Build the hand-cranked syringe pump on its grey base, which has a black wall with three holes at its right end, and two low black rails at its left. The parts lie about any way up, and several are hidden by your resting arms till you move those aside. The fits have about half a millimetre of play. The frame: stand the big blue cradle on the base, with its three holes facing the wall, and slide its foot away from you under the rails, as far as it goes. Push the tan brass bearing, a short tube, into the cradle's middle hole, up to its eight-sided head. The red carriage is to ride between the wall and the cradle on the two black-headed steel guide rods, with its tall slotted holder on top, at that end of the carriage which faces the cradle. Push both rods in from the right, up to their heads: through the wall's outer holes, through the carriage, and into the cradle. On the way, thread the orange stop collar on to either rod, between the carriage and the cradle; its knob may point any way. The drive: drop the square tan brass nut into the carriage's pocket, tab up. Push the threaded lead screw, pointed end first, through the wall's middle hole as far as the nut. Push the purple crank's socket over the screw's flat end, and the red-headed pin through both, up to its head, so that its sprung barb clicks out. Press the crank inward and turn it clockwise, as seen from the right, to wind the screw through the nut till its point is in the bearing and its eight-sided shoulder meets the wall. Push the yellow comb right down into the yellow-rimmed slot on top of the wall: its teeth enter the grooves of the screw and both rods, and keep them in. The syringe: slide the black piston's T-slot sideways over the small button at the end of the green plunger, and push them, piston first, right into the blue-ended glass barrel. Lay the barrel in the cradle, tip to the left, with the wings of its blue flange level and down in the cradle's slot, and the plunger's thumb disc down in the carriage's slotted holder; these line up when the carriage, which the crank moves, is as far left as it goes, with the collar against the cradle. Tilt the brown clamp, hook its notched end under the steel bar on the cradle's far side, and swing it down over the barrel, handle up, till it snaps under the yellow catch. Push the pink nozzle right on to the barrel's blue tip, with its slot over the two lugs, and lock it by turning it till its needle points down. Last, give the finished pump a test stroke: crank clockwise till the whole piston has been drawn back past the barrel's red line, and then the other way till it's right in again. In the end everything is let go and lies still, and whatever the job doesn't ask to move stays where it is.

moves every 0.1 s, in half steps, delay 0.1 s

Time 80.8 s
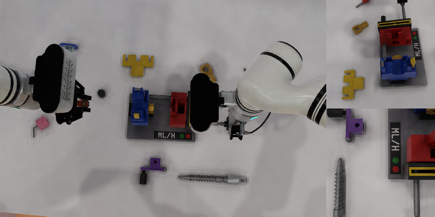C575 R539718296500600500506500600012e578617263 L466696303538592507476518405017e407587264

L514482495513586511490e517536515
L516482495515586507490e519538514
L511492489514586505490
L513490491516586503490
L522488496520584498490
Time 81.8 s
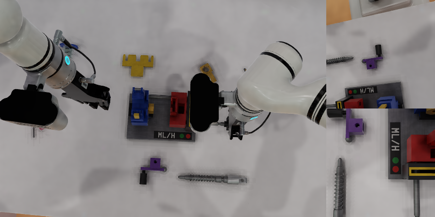C575 R539718296500600500506500600012e578617263 L475690300530595491412531535017e417595271

L530504500535580491490e494524495
L530510496536580493490
L534512499540576495490
L544512500546574494490
L540516499542554497490
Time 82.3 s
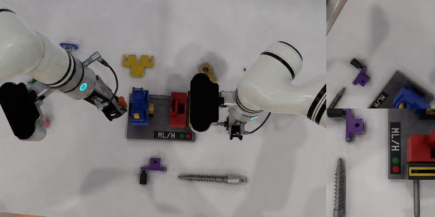C575 R539718296500600500506500600012e578617263 L485692300533594502463511592017e416599270

L534520501538532497490
L532520503536526497490e491524493
L534520503536528499490e495532492
L538522499538526499490
L542524499538524501490
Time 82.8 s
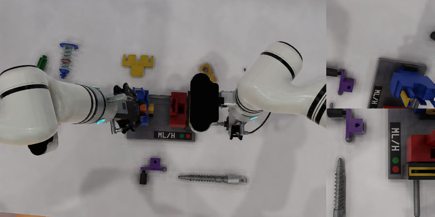C575 R539718296500600500506500600012e578617263 L494698300538589524488479597017e415605268

L540526499538524503490
L542526497539522505490
L532544495530516504490
L528558496522514502490
L512560497512506503490
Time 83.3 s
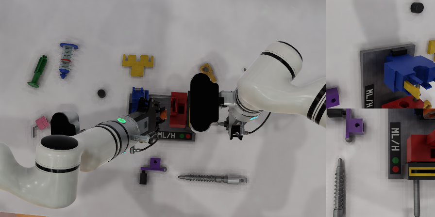C575 R539718296500600500506500600012e578617263 L502707300541581543505451587017e419620264

L508552495e507552467
L502528500e500530478
L500508500
L502498504
hold
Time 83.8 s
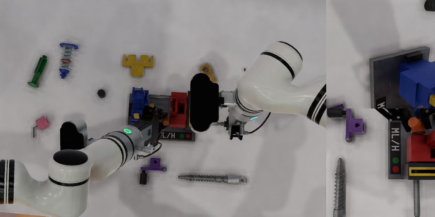C575 R539718296500600500506500600012e578617263 L503714299541580544506450586017e420629259

hold
hold
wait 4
L500508500
L500514500500500498490
L500518496
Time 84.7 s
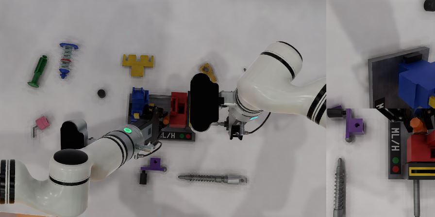C575 R539718296500600500506500600012e578617263 L503715300541580544505449586017e420630258

L500520494
L500512496e497516484
L500506496e495512486
hold
hold
